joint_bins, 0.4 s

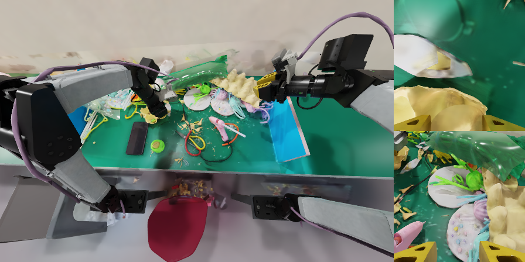R joints -1 86 68 -29 -48 -37, 380 -196 225, 47 74 -48, 84 -55 -1, 29. L joints -15 115 86 -54 6 41, 385 187 55, 9 -14 -99, -83 -56 0, 33. Camera 57 -3 550, 42 3 -91, 4 -100 -2

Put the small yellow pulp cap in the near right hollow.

128 128 128 128 128 128 79 128 128 128 128 128 128 78
